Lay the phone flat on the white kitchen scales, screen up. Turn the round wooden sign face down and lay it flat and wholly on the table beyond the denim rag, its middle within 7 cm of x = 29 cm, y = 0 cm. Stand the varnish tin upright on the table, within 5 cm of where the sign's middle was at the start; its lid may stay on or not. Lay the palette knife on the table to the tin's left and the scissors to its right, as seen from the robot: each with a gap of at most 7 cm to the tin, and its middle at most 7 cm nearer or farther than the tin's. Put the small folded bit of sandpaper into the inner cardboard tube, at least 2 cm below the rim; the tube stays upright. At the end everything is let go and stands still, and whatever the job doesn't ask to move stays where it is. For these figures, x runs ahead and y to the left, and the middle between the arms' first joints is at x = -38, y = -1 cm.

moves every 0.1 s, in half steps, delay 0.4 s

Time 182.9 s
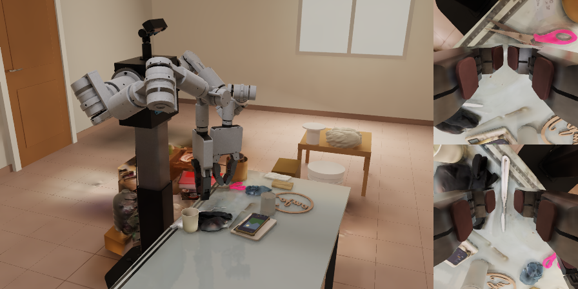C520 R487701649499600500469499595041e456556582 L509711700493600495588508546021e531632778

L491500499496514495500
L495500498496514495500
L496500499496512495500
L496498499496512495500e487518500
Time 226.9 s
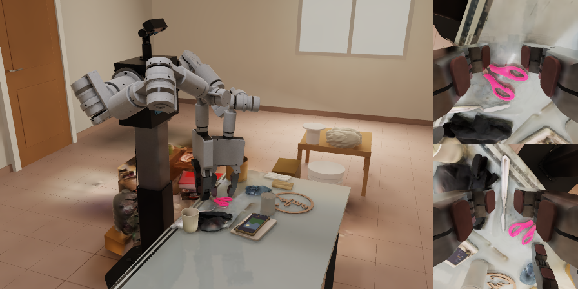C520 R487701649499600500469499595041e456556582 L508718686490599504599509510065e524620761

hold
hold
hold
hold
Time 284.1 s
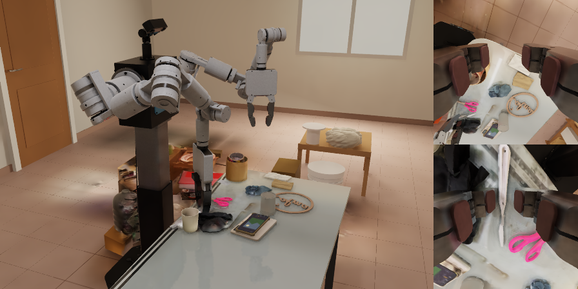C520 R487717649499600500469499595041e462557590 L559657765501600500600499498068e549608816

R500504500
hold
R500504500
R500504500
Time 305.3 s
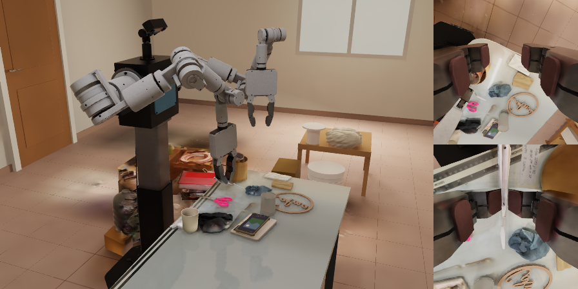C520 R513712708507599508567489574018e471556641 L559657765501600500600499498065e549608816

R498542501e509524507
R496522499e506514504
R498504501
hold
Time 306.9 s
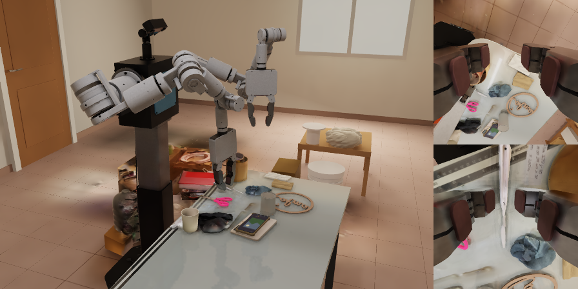C520 R513719708507599508567489574042e472560642 L559657765501600500600499498064e549608816

R502476499e498494484
R502494499e504506488
R497498503
hold
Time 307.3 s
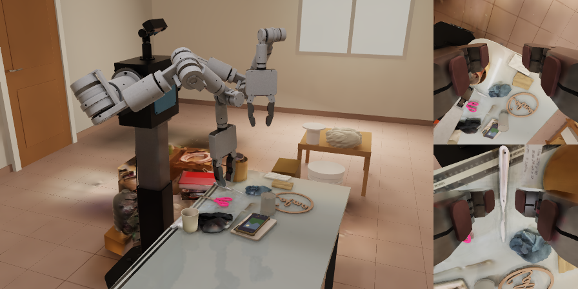C520 R512713708507599508567489574043e471557641 L559657765501600500600499498067e549608816

hold
hold
hold
hold
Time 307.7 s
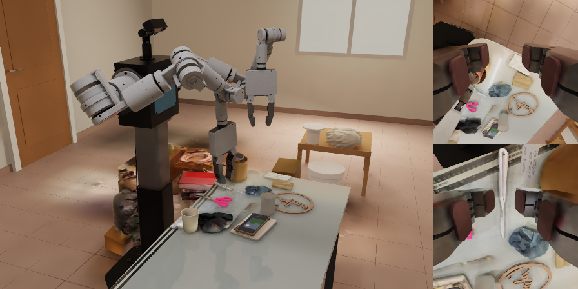C520 R513710708507599508567489574043e471556640 L559657765501600500600499498068e549608816

hold
hold
hold
hold
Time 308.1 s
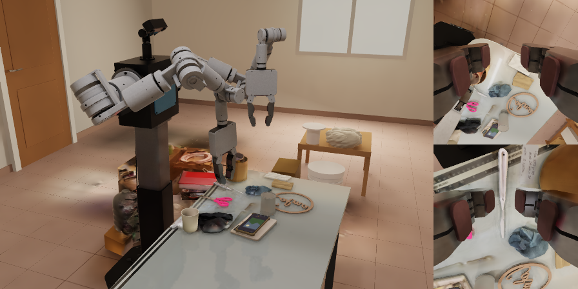C520 R513710708507599508567489574043e471556640 L559657765501600500600499498065e549608816

hold
hold
hold
hold
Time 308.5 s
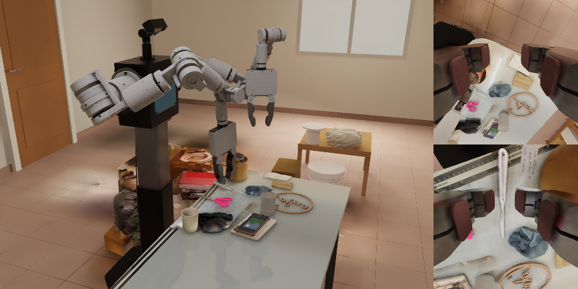C520 R513710708507599508567489574043e471556640 L559657765501600500600499498064e549608816

hold
hold
hold
hold
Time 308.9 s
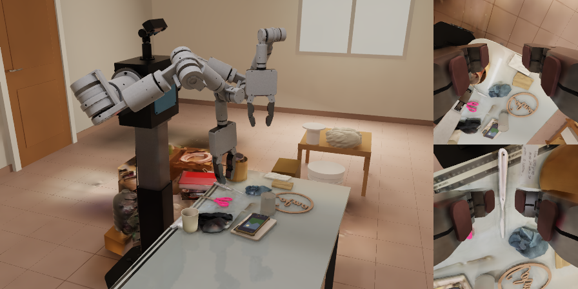C520 R513710708507599508567489574043e471556640 L559657765501600500600499498067e549608816

hold
hold
hold
hold
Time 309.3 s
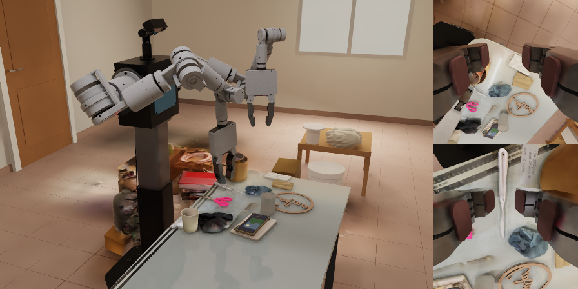C520 R513710708507599508567489574043e471556640 L559657765501600500600499498068e549608816

hold
hold
hold
hold
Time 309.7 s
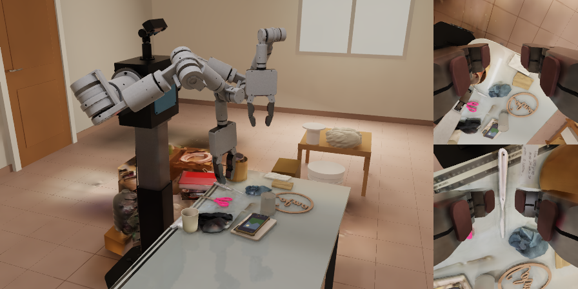C520 R513710708507599508567489574043e471556640 L559657765501600500600499498065e549608816

hold
hold
hold
hold
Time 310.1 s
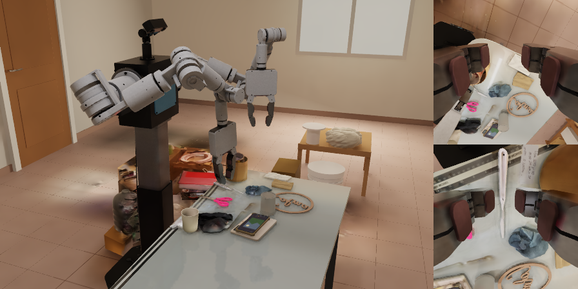C520 R513710708507599508567489574043e471556640 L559657765501600500600499498065e549608816

hold
hold
hold
hold
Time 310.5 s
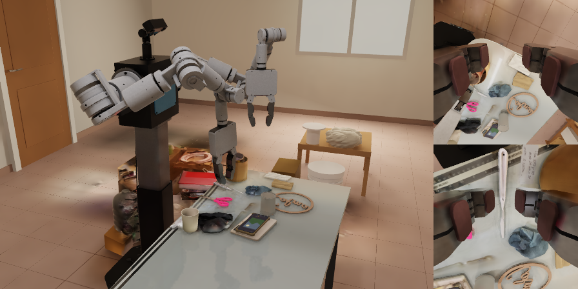C520 R513710708507599508567489574043e471556640 L559657765501600500600499498069e549608816

hold
hold
hold
hold
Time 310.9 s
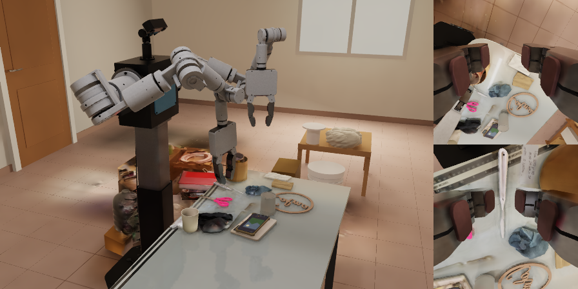C520 R513710708507599508567489574043e471556640 L559657765501600500600499498067e549608816

hold
hold
hold
hold
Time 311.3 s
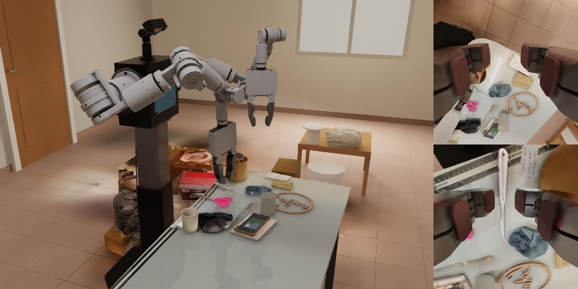C520 R513710708507599508567489574043e471556640 L559657765501600500600499498064e549608816

hold
hold
hold
hold
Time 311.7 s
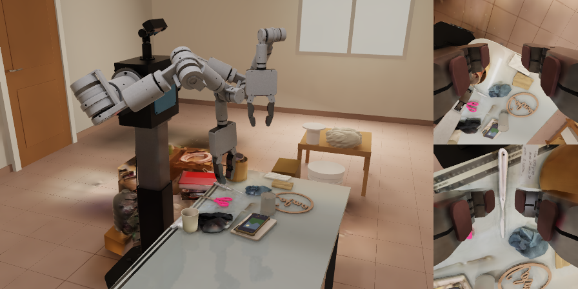C520 R513710708507599508567489574043e471556640 L559657765501600500600499498065e549608816

hold
hold
hold
hold
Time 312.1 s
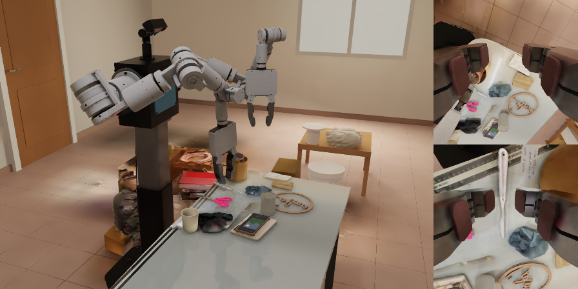C520 R513710708507599508567489574043e471556640 L559657765501600500600499498068e549608816

hold
hold
hold
hold
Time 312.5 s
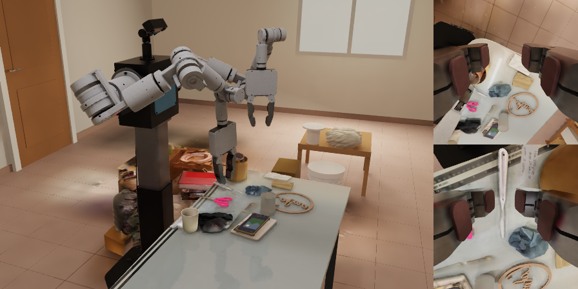C520 R513710708507599508567489574043e471556640 L559657765501600500600499498068e549608816

hold
hold
hold
hold
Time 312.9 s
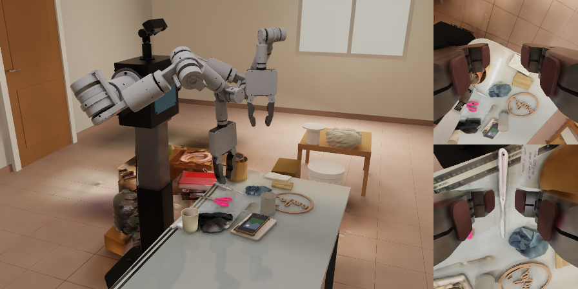C520 R513710708507599508567489574043e471556640 L559657765501600500600499498064e549608816

hold
hold
hold
hold
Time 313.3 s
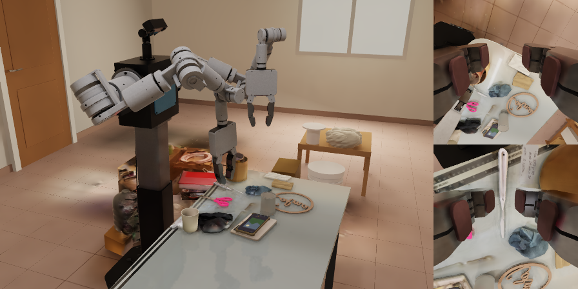C520 R513710708507599508567489574043e471556640 L559657765501600500600499498066e549608816

hold
hold
hold
hold
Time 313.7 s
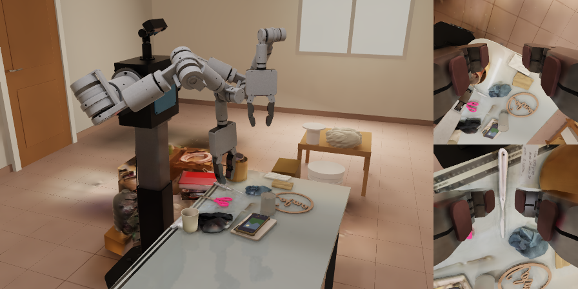C520 R513710708507599508567489574043e471556640 L559657765501600500600499498069e549608816

hold
hold
hold
hold
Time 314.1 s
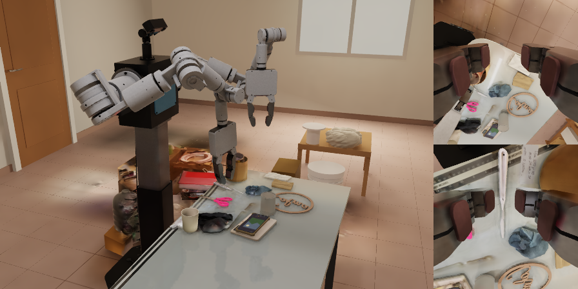C520 R513710708507599508567489574043e471556640 L559657765501600500600499498065e549608816

hold
hold
hold
hold
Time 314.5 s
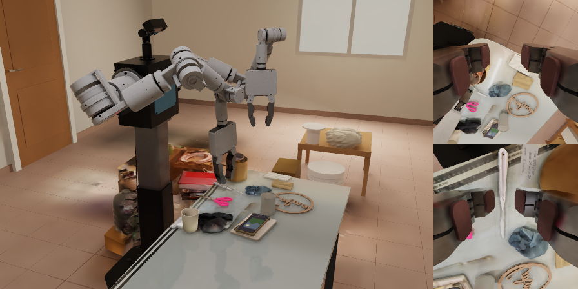C520 R513710708507599508567489574043e471556640 L559657765501600500600499498064e549608816

hold
hold
hold
hold
